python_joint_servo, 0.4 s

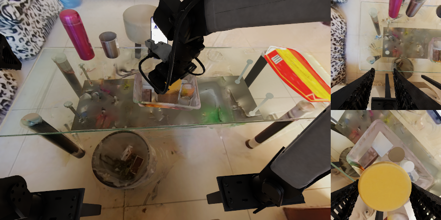R joints 33 102 74 -45 -3 -7, 320 -61 90, 21 19 -96, 65 -76 -1, 93. L joints 8 69 69 -64 3 6, 275 309 215, 43 0 -90, 1 -100 0, 41. Camera -23 -9 458, 54 -8 -84, -8 -100 4
right.servo_j([0.580, 1.781, 1.286, -0.786, -0.049, -0.130])
right.gripper.move(0.093)
left.servo_j([0.136, 1.210, 1.205, -1.121, 0.058, 0.111])
left.gripper.move(0.041)

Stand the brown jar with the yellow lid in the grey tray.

right.servo_j([0.579, 1.724, 1.474, -1.008, -0.037, -0.117])
right.gripper.move(0.094)
